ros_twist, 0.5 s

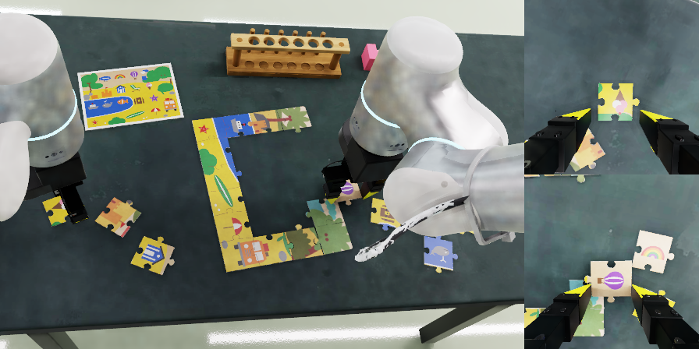R 559 -105 29, 0 0 -100, 16 -99 0, 57. L 554 376 24, 0 0 -100, 91 41 0, 64. Camera 145 206 850, 48 -16 -86, -7 -99 15

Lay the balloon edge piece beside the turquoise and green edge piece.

right_twist: {linear: {x: 0.018, y: 0.073, z: -0.024}, angular: {x: 0.00, y: 0.00, z: 0.01}}
right_gripper: {position: 0.050}
left_twist: {linear: {x: 0.000, y: 0.000, z: 0.000}, angular: {x: 0.00, y: 0.00, z: 0.00}}
left_gripper: {position: 0.064}
